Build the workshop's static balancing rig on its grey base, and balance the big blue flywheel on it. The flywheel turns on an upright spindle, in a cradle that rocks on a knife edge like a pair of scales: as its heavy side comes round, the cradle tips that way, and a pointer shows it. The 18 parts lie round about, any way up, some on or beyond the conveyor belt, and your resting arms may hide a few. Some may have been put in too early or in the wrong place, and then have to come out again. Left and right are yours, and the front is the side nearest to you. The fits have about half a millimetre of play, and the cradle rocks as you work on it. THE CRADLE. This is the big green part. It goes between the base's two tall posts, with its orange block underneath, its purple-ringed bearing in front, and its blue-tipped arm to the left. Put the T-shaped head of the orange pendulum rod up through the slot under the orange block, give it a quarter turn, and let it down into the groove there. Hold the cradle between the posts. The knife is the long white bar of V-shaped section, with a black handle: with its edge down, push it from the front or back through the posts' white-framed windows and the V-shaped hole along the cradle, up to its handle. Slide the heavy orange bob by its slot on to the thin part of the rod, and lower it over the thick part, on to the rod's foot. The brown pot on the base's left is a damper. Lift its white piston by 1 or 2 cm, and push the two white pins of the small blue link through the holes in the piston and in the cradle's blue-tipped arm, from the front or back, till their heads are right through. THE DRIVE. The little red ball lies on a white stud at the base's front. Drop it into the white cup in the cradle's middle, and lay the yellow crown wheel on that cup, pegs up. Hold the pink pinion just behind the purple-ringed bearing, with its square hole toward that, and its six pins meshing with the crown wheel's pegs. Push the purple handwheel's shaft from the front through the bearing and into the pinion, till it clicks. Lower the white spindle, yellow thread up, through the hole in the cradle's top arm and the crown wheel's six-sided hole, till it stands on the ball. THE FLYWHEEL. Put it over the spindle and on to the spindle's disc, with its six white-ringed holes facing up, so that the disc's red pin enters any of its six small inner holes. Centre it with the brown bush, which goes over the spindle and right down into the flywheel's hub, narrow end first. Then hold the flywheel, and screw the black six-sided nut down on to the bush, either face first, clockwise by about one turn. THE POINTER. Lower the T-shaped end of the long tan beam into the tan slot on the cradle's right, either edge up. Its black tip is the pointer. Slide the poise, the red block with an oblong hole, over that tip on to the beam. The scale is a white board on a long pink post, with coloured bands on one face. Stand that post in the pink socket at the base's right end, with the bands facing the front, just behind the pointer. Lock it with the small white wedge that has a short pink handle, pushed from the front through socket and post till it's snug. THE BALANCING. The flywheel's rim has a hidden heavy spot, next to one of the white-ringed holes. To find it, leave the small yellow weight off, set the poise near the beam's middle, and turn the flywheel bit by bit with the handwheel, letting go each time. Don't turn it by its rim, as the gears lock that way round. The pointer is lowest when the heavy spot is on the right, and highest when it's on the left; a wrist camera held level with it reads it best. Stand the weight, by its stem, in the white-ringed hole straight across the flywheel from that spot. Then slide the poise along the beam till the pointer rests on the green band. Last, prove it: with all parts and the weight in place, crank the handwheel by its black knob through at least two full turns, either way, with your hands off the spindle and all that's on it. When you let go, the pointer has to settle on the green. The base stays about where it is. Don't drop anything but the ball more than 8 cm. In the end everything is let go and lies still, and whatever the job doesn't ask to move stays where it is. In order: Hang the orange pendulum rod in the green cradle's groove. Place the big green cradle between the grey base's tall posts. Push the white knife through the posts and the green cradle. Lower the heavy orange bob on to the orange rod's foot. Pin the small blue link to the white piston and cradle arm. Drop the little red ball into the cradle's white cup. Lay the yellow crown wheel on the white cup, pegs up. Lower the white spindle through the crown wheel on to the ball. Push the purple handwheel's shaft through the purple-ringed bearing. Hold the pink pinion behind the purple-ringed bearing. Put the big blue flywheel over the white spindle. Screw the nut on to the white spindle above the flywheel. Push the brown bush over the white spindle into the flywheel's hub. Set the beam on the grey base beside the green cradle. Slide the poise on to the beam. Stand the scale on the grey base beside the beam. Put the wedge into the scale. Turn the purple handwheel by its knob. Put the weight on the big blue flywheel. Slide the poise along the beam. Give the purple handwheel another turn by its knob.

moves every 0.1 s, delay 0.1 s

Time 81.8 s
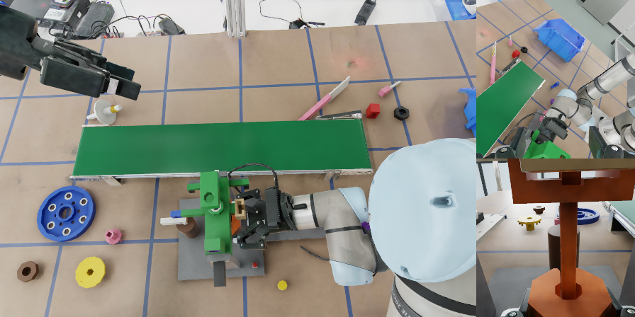C566 R480686287405531493493501600066 L463585313580560503541449424064

R500500500500500500522
R500500500500500500522
R500500500500500500521
R500500500500500500505
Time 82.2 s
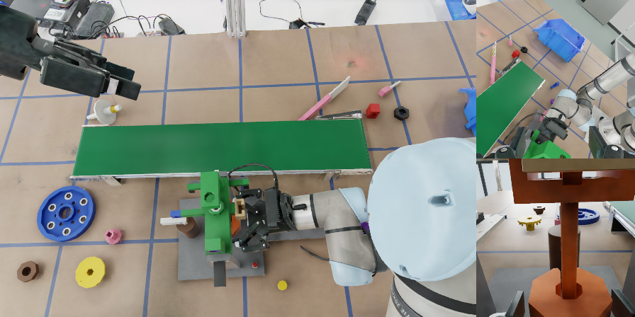C566 R480686287405531493493501600087 L463585313580560503541449424064

hold
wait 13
R507498500
R513496501
R527491502
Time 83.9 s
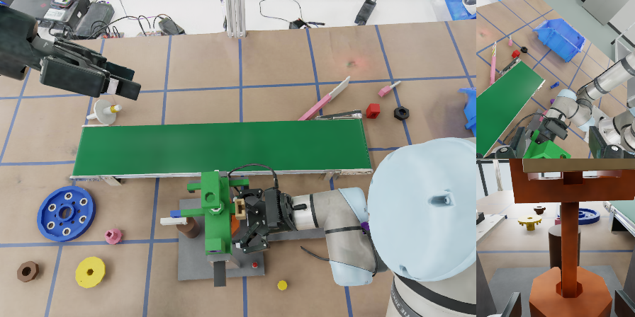C566 R482686287405531493493501600087 L463585313580560503541449424064

R537487503
R547485506501500499493
R553484509502499498493
R561487521506496492493
